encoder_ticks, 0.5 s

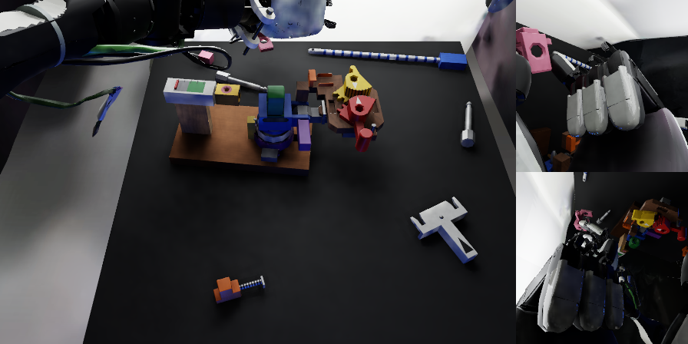R joints 9 -77 111 -133 57 59, 542 -170 200, -48 41 -77, -74 -66 10, 69, tips 38 120 70, 41 25 77, 23 74 4, 38 72 -9, 49 71 -26. L joints 17 -95 115 -88 32 -138, 649 23 93, 38 8 -92, 22 -98 0, 18, tips 34 -94 73, 34 -48 75, 17 -76 7, 31 -76 -4, 42 -80 -24. Camera 138 46 463, 56 0 -83, -4 -100 -3
2152,1170,3309,533,2699,2724,69,38,120,70,41,25,77,23,74,4,38,72,-9,49,71,-26,2244,962,3359,1047,2411,475,18,34,-94,73,34,-48,75,17,-76,7,31,-76,-4,42,-80,-24

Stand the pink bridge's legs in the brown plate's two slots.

2152,1170,3309,536,2701,2724,76,38,120,70,41,25,77,23,74,5,38,72,-9,49,71,-26,2178,1039,3152,995,2256,575,0,34,-94,73,34,-48,75,17,-76,7,31,-76,-4,42,-80,-24
